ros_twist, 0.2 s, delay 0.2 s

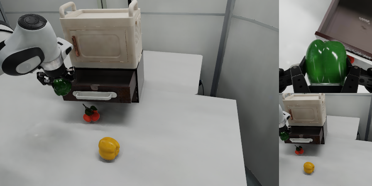R 639 52 238, 36 33 -87, 66 -75 -1, 66. Camera 144 -566 662, 74 38 -56, 43 -90 -5

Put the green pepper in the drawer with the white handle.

twist: {linear: {x: 0.198, y: -0.087, z: -0.018}, angular: {x: 0.00, y: 0.00, z: -0.59}}
gripper: {position: 0.026}
